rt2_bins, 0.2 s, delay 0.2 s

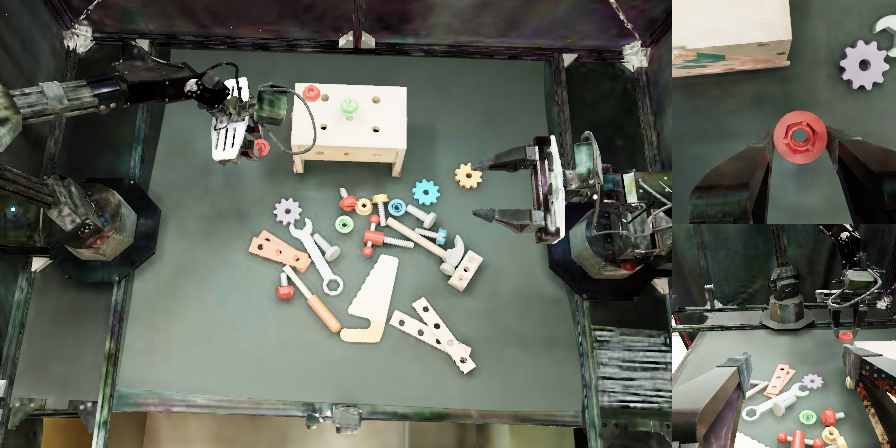R -7 -172 297, -2 100 2, 100 2 3, 60. L 139 177 111, -3 -39 -92, -100 4 2, 33. Camera -320 25 1050, 32 1 -95, 4 -100 1

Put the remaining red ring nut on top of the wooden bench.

0 128 128 128 128 128 128 0 140 96 146 128 128 115 255
